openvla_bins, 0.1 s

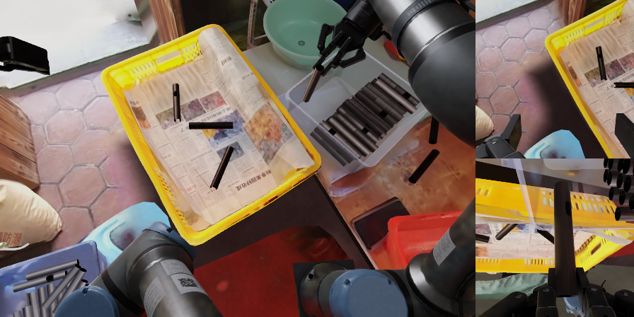R 213 -230 693, -59 71 39, 67 69 -26, 21. L -333 -135 406, -8 -11 99, 100 -3 8, 88. Camera 760, 3 -38 -92

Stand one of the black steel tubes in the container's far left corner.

126 133 138 128 128 128 1 128 128 128 128 128 128 255
